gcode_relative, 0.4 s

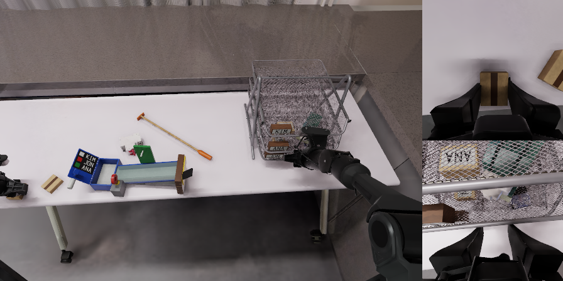R 415 -330 81, 57 -4 -82, -8 -100 0, 40. L 362 607 14, 24 -1 -97, -5 -100 0, 42. Camera 7 -2 773, 57 -4 -82, -4 -100 1

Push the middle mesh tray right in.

T1 G91 G1 X-0.3 Y0.2 Z0.3 A-0.1 B0.3 C0.1 S40.6
T2 G91 G1 X0.0 Y0.0 Z0.0 A0.0 B0.0 C0.0 S35.6
